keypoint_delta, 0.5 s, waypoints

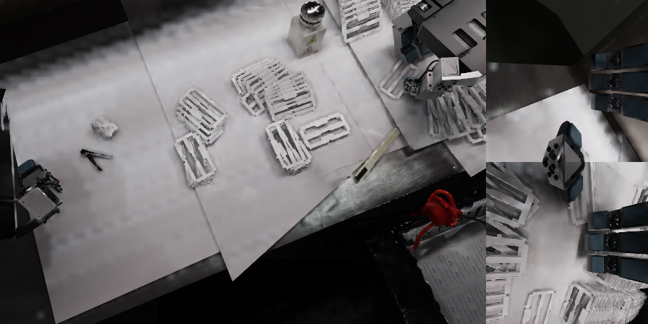R 324 524 346, 17 99 4, -12 6 -99, 34, tips -109 -66 130, -104 -106 128, -79 -123 130, -57 -142 123. L -335 433 148, -45 86 25, -59 -50 64, 43, tips -108 65 132, -109 114 132, -85 132 132, -61 151 125. Camera 547, 0 96 29, 100 0 0

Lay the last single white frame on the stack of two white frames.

R484501490512501482488500498t500500500i500500501m501501500r500501500 L500500500503503497498498503t500500500i500500500m500499500r500500500
